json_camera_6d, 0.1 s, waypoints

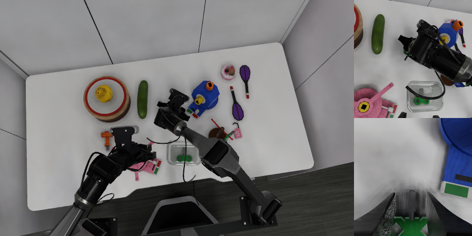R 2 -43 1302, 23 -19 95, 88 46 -11, 31. L -106 96 974, 37 -17 91, 93 3 -37, 26. Camera 1257, 0 -27 -96
{"right": {"position": [0.002, -0.043, 1.302], "rotation": [0.421, -0.865, -0.274, 0.879, 0.464, -0.115], "gripper": 0.031}, "left": {"position": [-0.106, 0.096, 0.974], "rotation": [-0.035, -0.985, -0.168, 0.927, 0.031, -0.374], "gripper": 0.026}}

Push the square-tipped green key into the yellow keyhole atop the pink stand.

{"right": {"position": [0.003, -0.042, 1.304], "rotation": [0.412, -0.870, -0.273, 0.882, 0.455, -0.120], "gripper": 0.031}, "left": {"position": [-0.106, 0.095, 0.974], "rotation": [-0.037, -0.986, -0.161, 0.929, 0.025, -0.369], "gripper": 0.027}}
